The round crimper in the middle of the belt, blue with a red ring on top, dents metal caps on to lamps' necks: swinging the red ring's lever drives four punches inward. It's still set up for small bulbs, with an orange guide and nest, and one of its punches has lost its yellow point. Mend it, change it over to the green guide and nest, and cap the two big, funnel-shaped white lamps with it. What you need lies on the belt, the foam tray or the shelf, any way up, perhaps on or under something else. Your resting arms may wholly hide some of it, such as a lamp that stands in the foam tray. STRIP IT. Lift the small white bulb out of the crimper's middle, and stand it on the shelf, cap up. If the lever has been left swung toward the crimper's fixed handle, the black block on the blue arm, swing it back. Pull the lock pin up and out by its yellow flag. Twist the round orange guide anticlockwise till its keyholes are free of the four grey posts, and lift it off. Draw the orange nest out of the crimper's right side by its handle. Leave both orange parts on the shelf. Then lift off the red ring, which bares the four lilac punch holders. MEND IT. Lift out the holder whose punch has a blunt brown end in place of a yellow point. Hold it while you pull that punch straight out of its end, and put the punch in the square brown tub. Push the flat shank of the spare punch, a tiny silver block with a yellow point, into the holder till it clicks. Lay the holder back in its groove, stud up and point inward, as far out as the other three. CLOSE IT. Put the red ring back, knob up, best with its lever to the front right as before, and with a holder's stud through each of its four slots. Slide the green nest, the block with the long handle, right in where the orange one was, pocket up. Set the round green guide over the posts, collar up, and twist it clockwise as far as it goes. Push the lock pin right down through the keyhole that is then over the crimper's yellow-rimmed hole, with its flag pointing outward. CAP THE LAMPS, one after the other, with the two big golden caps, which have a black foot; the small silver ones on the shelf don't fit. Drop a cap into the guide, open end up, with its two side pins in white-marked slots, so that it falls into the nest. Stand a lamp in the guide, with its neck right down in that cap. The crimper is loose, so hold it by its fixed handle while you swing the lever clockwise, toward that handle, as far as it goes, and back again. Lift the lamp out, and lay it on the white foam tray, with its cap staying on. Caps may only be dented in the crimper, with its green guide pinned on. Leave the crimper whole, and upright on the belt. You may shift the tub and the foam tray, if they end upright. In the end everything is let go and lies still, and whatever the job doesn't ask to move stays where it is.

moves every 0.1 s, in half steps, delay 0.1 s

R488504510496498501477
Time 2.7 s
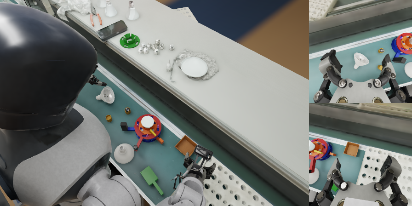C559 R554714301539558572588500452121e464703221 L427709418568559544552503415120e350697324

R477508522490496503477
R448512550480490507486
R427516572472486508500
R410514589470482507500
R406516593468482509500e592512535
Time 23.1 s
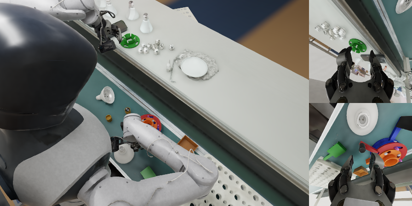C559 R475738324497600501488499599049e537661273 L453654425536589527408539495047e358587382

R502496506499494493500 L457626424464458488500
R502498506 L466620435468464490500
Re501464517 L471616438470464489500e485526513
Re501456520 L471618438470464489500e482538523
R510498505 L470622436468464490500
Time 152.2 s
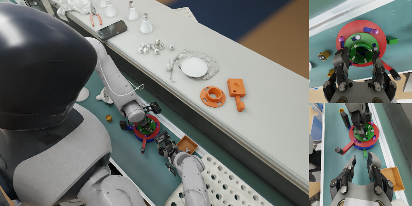C559 R508735329452557567581499559034e532659218 L489750359522597512547500412066e439623378

L500502503500512500490
L500502503502512499490
L497502503503514500490
L497500503501524502490
L497500503500530500490
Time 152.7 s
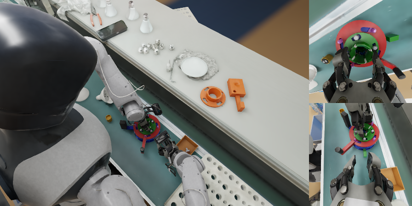C559 R508735329452557567581499559034e532659218 L490750358524597509535500406066e439621377

L497500503500528500490
L497500503501524502490
L498500504503516500490
L500500503503510500490
hold
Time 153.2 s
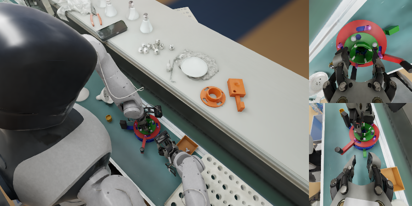C559 R508735329452557567581499559034e532659218 L490750358525597504514501401066e440619375

Le495504507
Le495504510
hold
hold
hold
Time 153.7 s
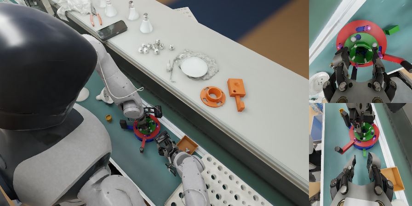C559 R508735329452557567581499559034e532659218 L489750359525597505513501401066e440619376

R510502487496502498500 L499500498500500500514
R520504470493504495500 L499500498500500500514
R541510437488508492500 L496486498500500500512
R559516408481512490500 L490470498
R572520390477514488500 L488458502499500498500
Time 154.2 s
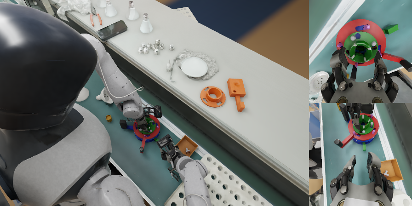C559 R514736320457563565583500556034e531654213 L489748358525597505513501401078e439617377

R574520386477514488500 L485454504499502498500
R574520383477514488500 L482464513498508494500
R574520383475514489500 L481474518497512490500e465478530
R577520383474514488500 L461482546494522481500e442480549
R578520382476514487500 L448484562491534474500
